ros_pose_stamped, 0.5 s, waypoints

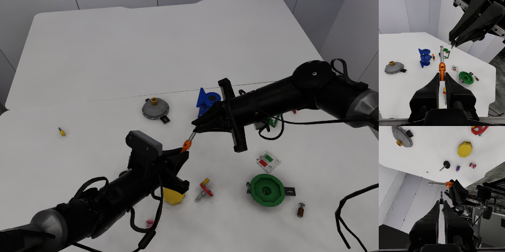R 334 -13 260, 11 84 -54, -95 -7 -30, 6. L 313 30 188, 63 -70 -34, -69 -70 16, 9. Camera 14 44 688, 60 -6 -80, -10 -99 0
right_pose: {position: {x: 0.3335, y: -0.0134, z: 0.2599}, orientation: {x: -0.688, y: 0.543, z: 0.247, w: 0.412}}
right_gripper: {position: 0.0061}
left_pose: {position: {x: 0.3132, y: 0.0302, z: 0.1878}, orientation: {x: 0.775, y: -0.266, z: 0.501, w: 0.278}}
left_gripper: {position: 0.0092}

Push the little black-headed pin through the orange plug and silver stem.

right_pose: {position: {x: 0.3216, y: 0.0172, z: 0.2552}, orientation: {x: -0.667, y: 0.528, z: 0.312, w: 0.424}}
right_gripper: {position: 0.0000}
left_pose: {position: {x: 0.3132, y: 0.0303, z: 0.1876}, orientation: {x: 0.775, y: -0.267, z: 0.501, w: 0.278}}
left_gripper: {position: 0.0000}
